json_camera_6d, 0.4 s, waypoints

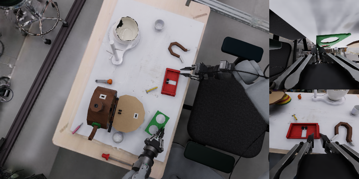R 241 -91 1015, -74 -7 67, 21 -97 13, 23. L 136 190 958, 47 -61 63, -83 -54 10, 5. Camera 1037, 1 -13 -99
{"right": {"position": [0.241, -0.091, 1.015], "rotation": [-0.637, -0.239, -0.733, 0.210, -0.968, 0.133], "gripper": 0.023}, "left": {"position": [0.136, 0.190, 0.958], "rotation": [-0.283, 0.572, 0.770, -0.833, -0.544, 0.098], "gripper": 0.005}}

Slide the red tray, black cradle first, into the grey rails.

{"right": {"position": [0.244, -0.091, 1.018], "rotation": [-0.638, -0.240, -0.732, 0.212, -0.968, 0.133], "gripper": 0.022}, "left": {"position": [0.137, 0.191, 0.970], "rotation": [-0.312, 0.570, 0.760, -0.822, -0.563, 0.085], "gripper": 0.000}}
